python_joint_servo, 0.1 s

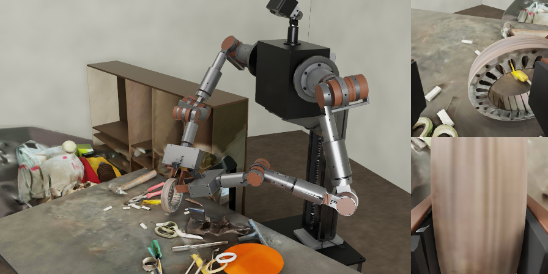R joints -51 100 53 -70 13 67 9, 499 106 115, 44 45 -78, 70 -71 -1, 29. L joints -79 -74 113 -122 -20 31 8, 502 223 157, 67 -68 -29, -71 -70 0, 55. Camera 947 1675 898, -32 -88 -34, -94 34 0
right.servo_j([-0.883, 1.746, 0.918, -1.229, 0.227, 1.172, 0.151])
right.gripper.move(0.029)
left.servo_j([-1.374, -1.290, 1.971, -2.122, -0.344, 0.537, 0.142])
left.gripper.move(0.055)

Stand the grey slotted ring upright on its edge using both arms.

right.servo_j([-0.880, 1.750, 0.906, -1.229, 0.214, 1.169, 0.157])
right.gripper.move(0.001)
left.servo_j([-1.377, -1.286, 1.977, -2.123, -0.323, 0.548, 0.120])
left.gripper.move(0.054)
